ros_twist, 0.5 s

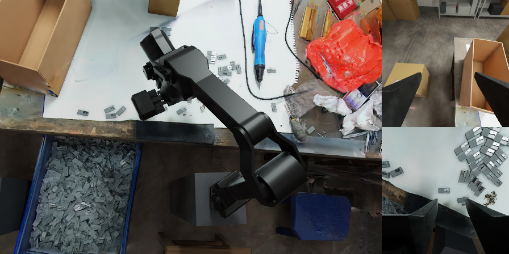R 251 -164 70, 5 0 -100, 42 -90 2, 45. L 350 307 291, 77 0 -64, -1 -100 -1, 85. Camera 16 -80 803, 22 -18 -96, -3 -98 18

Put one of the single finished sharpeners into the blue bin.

right_twist: {linear: {x: -0.007, y: 0.008, z: -0.020}, angular: {x: -0.01, y: 0.10, z: 0.04}}
right_gripper: {position: 0.045}
left_twist: {linear: {x: 0.000, y: 0.000, z: 0.000}, angular: {x: 0.00, y: 0.00, z: 0.00}}
left_gripper: {position: 0.085}
